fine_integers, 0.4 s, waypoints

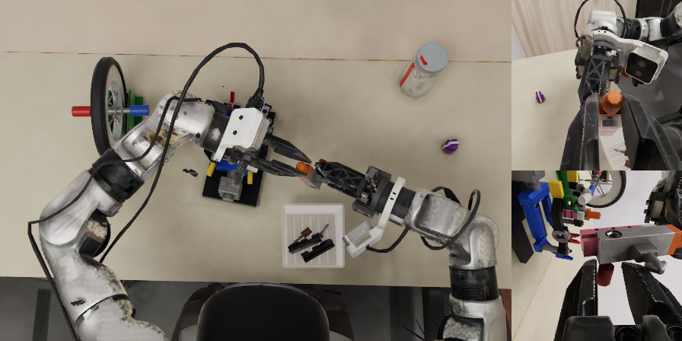R 273 -77 175, 42 89 -20, 0 22 98, 18. L 260 -41 224, -28 -94 -19, -95 30 -5, 12. Camera 72 8 938, 25 1 -97, 5 -100 0
27326,-7735,17495,3854,21694,17391,1846,26041,-4107,22379,10775,-15274,9441,1177

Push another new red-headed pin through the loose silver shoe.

27905,-8006,17546,3927,21658,17375,1843,26096,-4009,22313,10863,-15283,9478,0
